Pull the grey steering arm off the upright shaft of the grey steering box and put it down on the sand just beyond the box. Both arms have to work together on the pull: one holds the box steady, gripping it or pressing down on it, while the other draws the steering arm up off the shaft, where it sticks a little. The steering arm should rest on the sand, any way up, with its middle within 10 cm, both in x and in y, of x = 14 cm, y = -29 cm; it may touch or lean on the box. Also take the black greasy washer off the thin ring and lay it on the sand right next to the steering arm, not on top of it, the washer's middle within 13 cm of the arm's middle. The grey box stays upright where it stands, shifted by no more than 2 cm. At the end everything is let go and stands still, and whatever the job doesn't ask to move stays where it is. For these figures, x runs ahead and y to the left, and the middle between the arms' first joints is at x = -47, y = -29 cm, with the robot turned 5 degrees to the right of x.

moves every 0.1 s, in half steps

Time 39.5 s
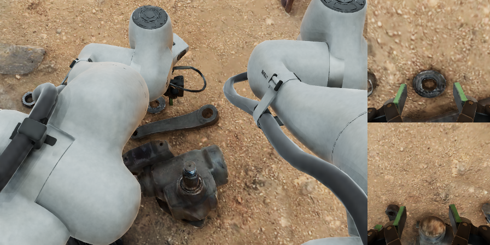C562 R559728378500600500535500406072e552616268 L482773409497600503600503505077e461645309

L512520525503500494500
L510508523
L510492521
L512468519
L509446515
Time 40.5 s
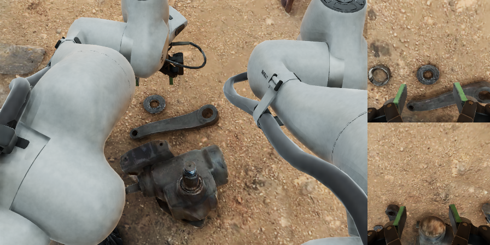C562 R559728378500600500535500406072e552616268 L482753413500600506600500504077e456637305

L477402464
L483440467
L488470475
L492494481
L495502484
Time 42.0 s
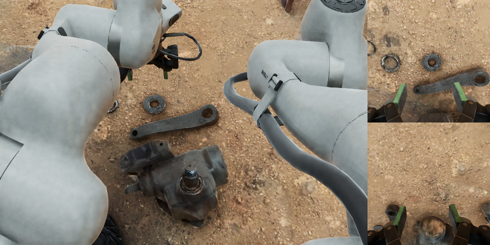C562 R559728378500600500535500406072e552616268 L480744409500600505600500505077e453630300

L498498494
L500498496
L500498496
hold
hold
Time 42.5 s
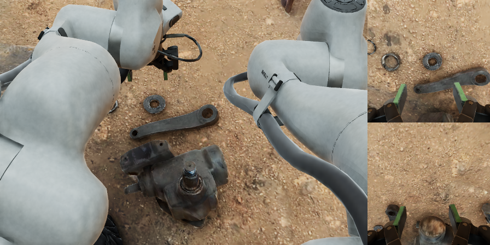C562 R559728378500600500535500406072e552616268 L480743408500600504600500505077e453630299

hold
hold
hold
hold
hold
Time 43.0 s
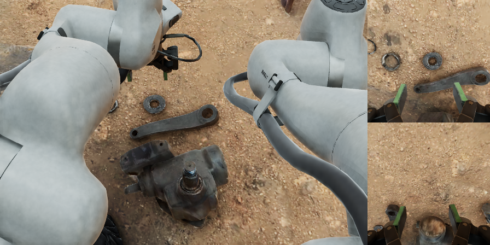C562 R559728378500600500535500406072e552616268 L480743408500600504600500505077e453630299

hold
hold
hold
hold
hold
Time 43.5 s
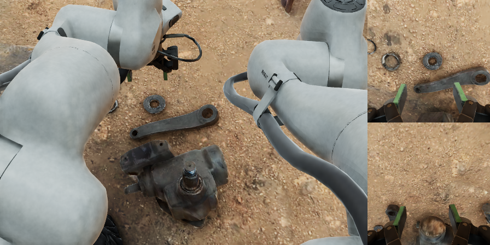C562 R559728378500600500535500406072e552616268 L480743408500600504600500505077e453630299

done
